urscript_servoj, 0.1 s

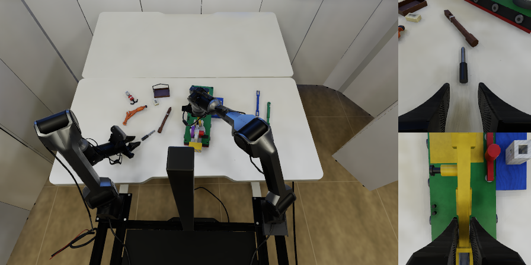R joints 41 126 -101 -15 58 53, 395 -16 101, 32 -2 -95, -8 -100 0, 12. L joints 30 112 -18 74 -57 1, 278 269 37, 60 -58 -55, -69 -72 0, 32. Camera -198 -17 968, 50 0 -87, 3 -100 2
servoj([0.7076, 2.2069, -1.7653, -0.2593, 1.0176, 0.9205]) # right
rq_move(225) # right
servoj([0.5245, 1.9530, -0.3175, 1.2945, -1.0015, 0.0121]) # left
rq_move(174) # left

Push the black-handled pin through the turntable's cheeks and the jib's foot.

servoj([0.7131, 2.2063, -1.7639, -0.2613, 1.0174, 0.9259]) # right
rq_move(255) # right
servoj([0.4439, 2.0052, -0.3338, 1.1888, -1.0133, 0.0575]) # left
rq_move(177) # left
